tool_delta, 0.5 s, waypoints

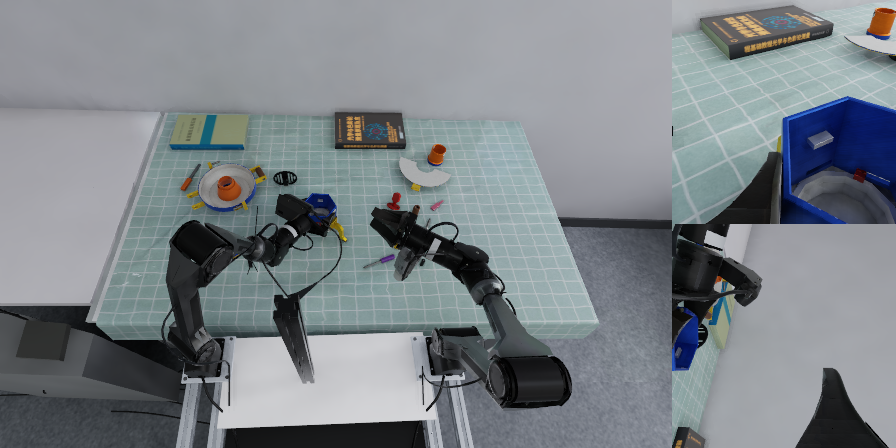R 103 668 422, -85 -1 52, -3 -100 -6, 39. L -38 866 579, 51 33 79, 84 -2 -54, 88. Camera 968, 1 85 52, 100 -2 0

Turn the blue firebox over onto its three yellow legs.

R500500500500500500501 L508508501497507503459
